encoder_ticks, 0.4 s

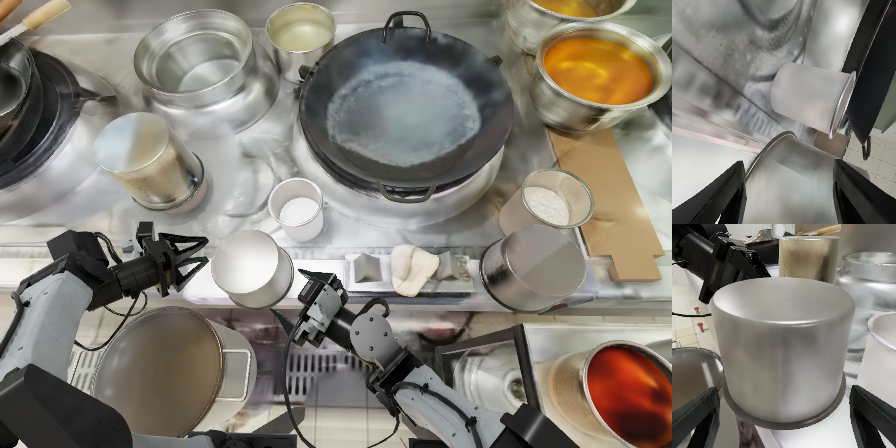R joints 43 95 26 62 -15 -2, 277 110 145, 52 85 -11, 85 -52 0, 81. L joints 37 104 72 -52 60 -14, 358 297 134, 56 -66 -50, 42 -29 86, 54. Camera 152 -2 709, 42 5 -91, 2 -100 -5
2538,3124,2342,2754,1873,2027,81,2466,3228,2862,1460,2730,1883,54

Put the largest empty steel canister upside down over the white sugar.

2545,3175,2358,2796,1882,2031,80,2441,3210,2814,1505,2786,1876,52
